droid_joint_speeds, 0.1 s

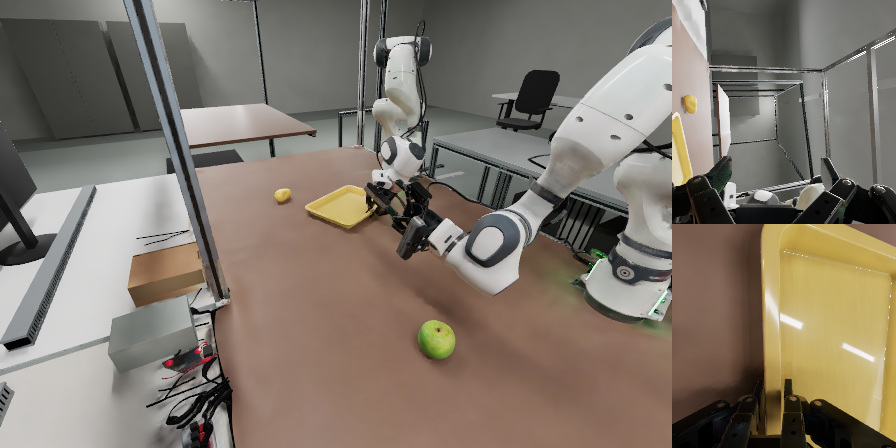R joints 49 24 3 -130 -39 133 62, 335 -217 20, 20 -46 -87, 36 -79 50, 18. L joints 7 28 -24 -131 -117 95 76, 497 128 283, 17 -94 29, -5 29 96, 84. Camera 964 732 624, -38 -78 -50, -90 44 -1

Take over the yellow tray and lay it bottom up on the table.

[-0.01, 0.00, 0.01, 0.00, 0.00, 0.00, 0.00, 1.00, 0.00, 0.00, 0.00, 0.00, 0.00, 0.00, 0.00, 0.00]
